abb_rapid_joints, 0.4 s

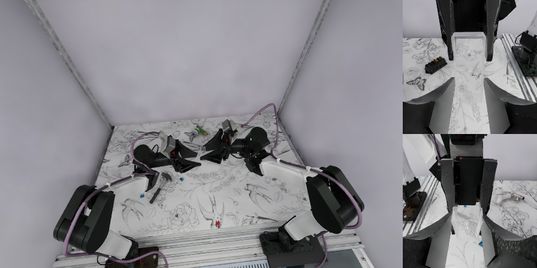R joints 25 87 49 55 -64 15, 280 -4 295, 0 99 13, 100 0 0, 38. L joints -22 91 43 65 68 -16, 279 20 254, -1 -99 12, -100 1 2, 38. Camera -93 21 824, 66 -4 -75, -9 -100 -3
T_ROB_R: MoveAbsJ [24.7,87.4,49.4,54.7,-64.4,15.1], vmax, fine, tool0;
T_ROB_R: g_MoveTo 37.7;
T_ROB_L: MoveAbsJ [-22.1,90.5,42.7,64.6,67.5,-16.4], vmax, fine, tool0;
T_ROB_L: g_MoveTo 37.5;

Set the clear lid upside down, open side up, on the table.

T_ROB_R: MoveAbsJ [24.9,88.0,49.2,54.3,-64.3,14.6], vmax, fine, tool0;
T_ROB_R: g_MoveTo 27.8;
T_ROB_L: MoveAbsJ [-22.2,90.5,42.5,64.6,66.8,-16.2], vmax, fine, tool0;
T_ROB_L: g_MoveTo 0.0;
